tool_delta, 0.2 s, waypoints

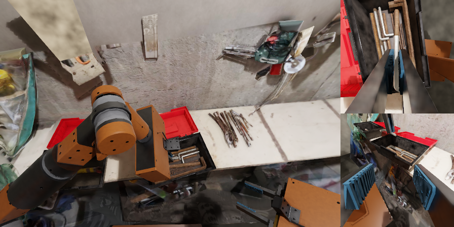R 190 445 67, -75 43 51, 56 -1 83, 49. L -7 458 173, 31 95 5, 11 1 -99, 5. Camera 566, 0 81 59, 100 0 0

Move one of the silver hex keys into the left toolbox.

R500500500500500500501 L484500495500500499495
